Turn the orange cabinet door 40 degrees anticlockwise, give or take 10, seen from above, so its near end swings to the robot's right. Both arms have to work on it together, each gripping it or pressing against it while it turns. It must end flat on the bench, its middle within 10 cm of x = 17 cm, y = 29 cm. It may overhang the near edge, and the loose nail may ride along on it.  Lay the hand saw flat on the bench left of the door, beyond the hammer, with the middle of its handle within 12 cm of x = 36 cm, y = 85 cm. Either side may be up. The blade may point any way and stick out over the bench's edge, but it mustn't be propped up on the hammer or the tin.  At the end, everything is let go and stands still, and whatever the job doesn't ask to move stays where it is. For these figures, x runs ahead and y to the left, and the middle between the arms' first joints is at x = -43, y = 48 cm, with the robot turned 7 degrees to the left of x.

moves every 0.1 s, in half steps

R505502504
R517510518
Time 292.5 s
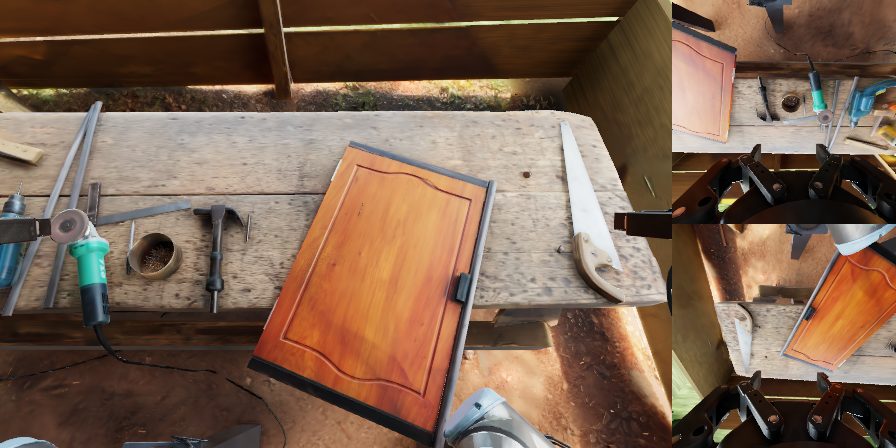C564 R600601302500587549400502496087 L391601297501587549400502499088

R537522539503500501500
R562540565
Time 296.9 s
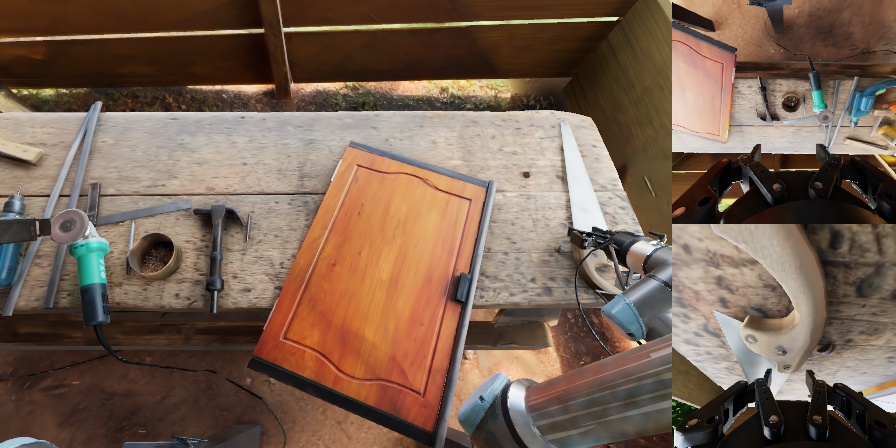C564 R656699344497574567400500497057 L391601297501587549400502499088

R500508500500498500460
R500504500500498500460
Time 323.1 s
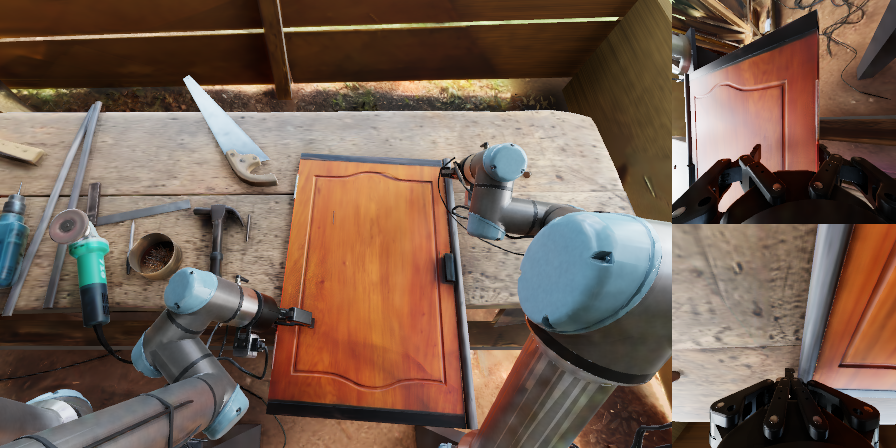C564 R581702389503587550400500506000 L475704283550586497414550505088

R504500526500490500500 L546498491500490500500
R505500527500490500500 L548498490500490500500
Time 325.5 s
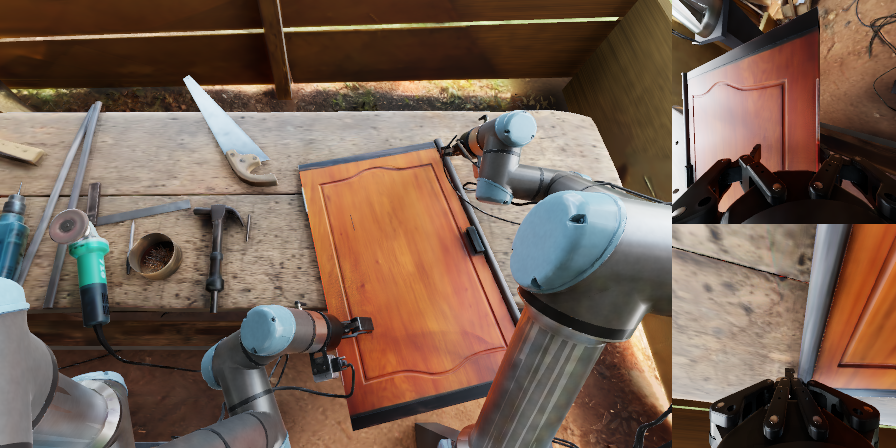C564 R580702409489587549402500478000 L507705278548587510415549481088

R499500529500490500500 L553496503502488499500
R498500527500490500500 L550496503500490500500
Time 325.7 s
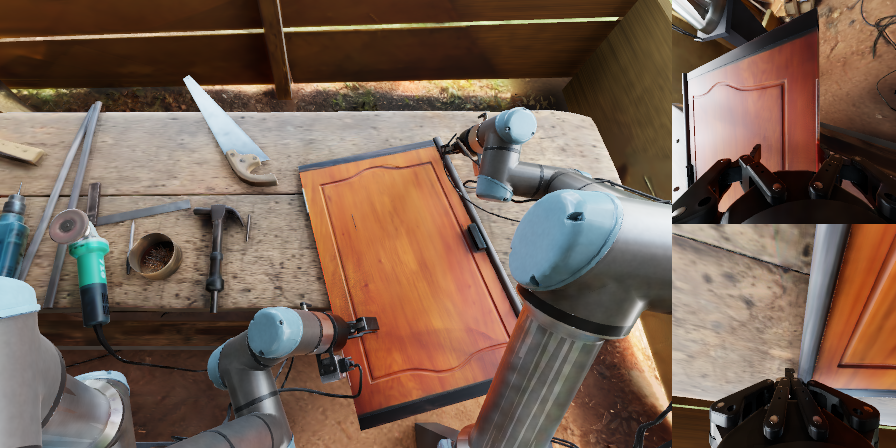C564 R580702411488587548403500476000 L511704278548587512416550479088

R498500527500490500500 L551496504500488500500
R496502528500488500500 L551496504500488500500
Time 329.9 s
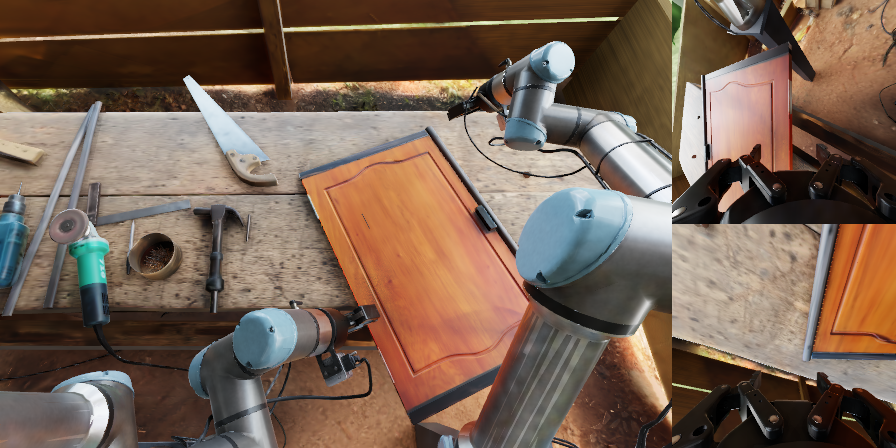C564 R583678425480587545408499460087 L509686280546586520421550466088

R505494501
R504496500
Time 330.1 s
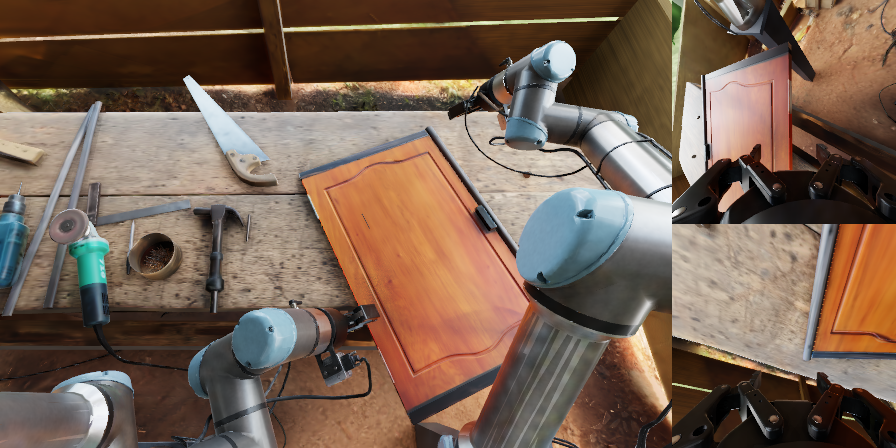C564 R584677425480587546408500461087 L508686280546586520421550466088

R504498500
hold
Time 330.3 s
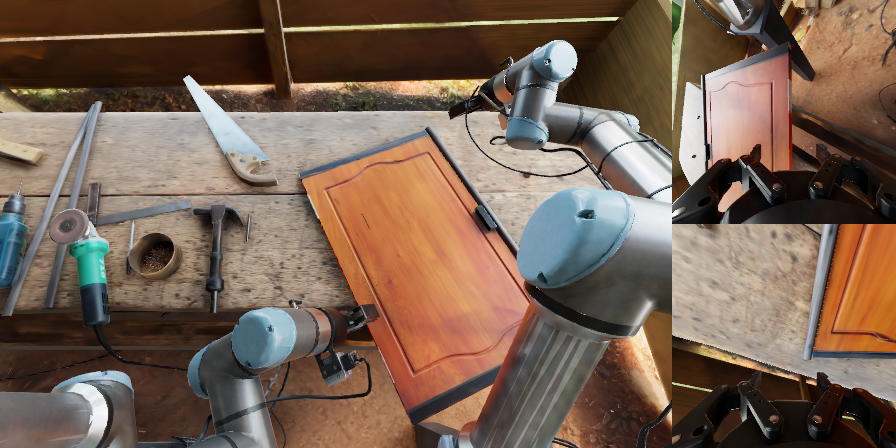C564 R584677425480587546408500461087 L508686280546586520421550466088

hold
hold
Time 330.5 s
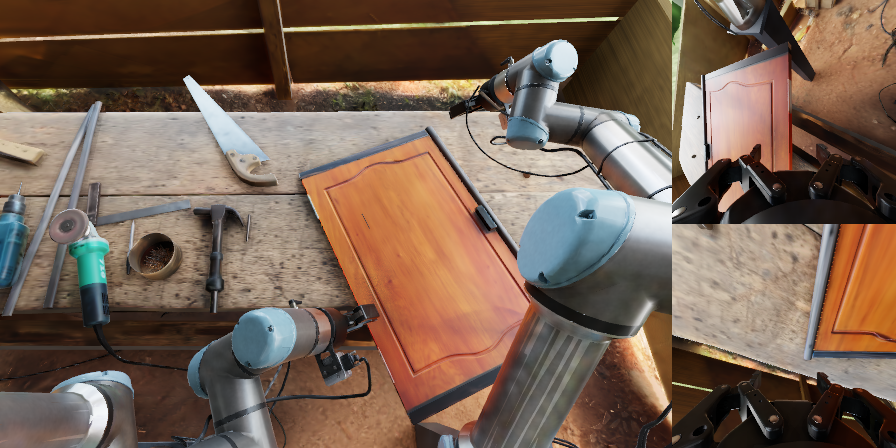C564 R584677425480587546408500461087 L508686280546586520421550466088

hold
hold
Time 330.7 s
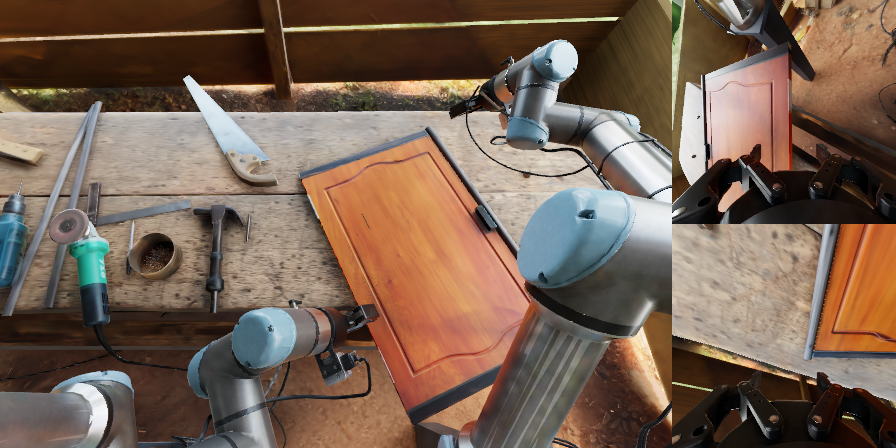C564 R584677425480587546408500461087 L508686280546586520421550466088

hold
hold
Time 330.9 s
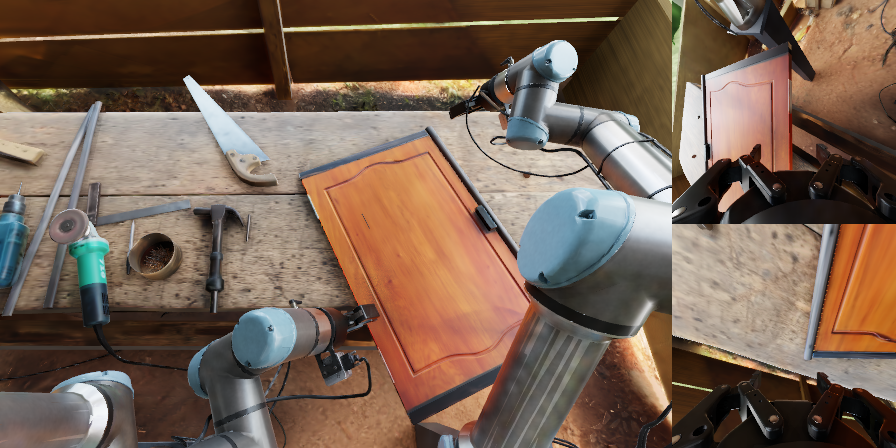C564 R584677425480587546408500461087 L508686280546586520421550466088

hold
hold
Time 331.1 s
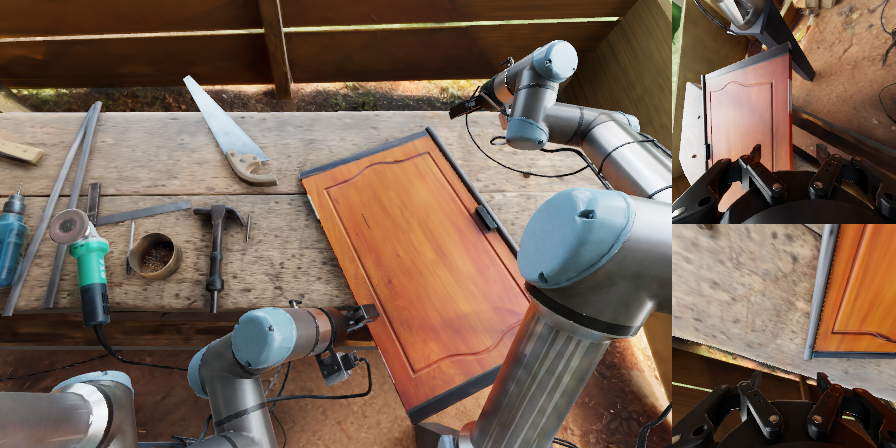C564 R584677425480587546408500461087 L509686280546586520421550466088

hold
hold
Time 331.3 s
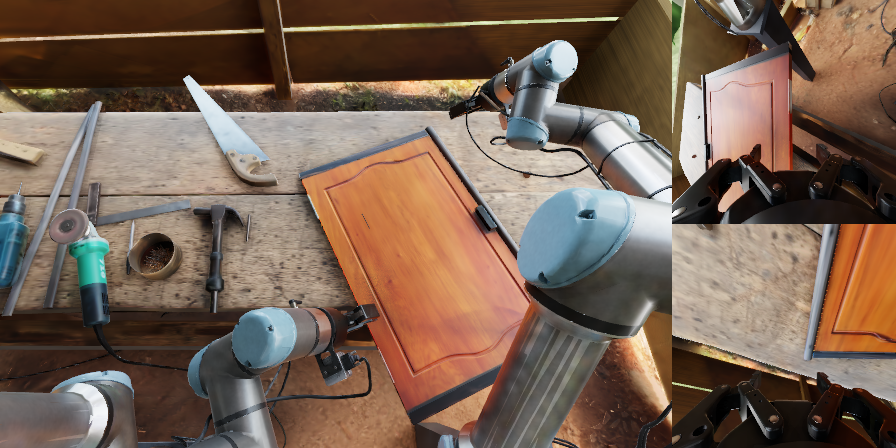C564 R584677425480587546408500461087 L509686280546586520421550466088

hold
hold
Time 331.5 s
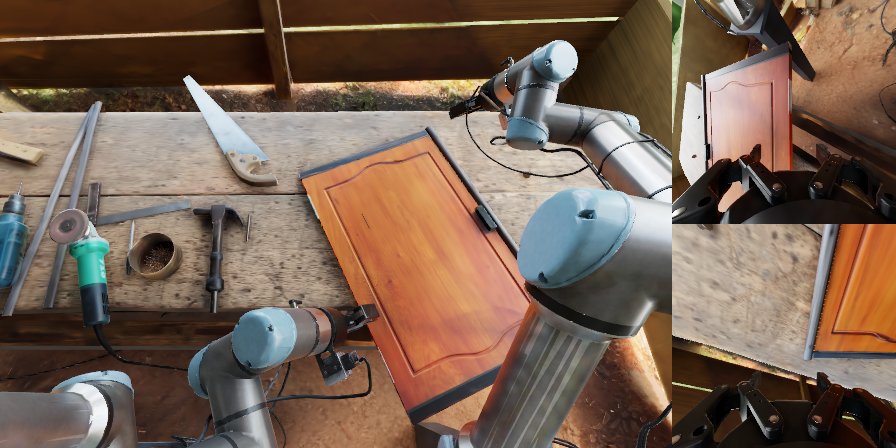C564 R584677425480587546408500461087 L509686280546586520421550466088

done
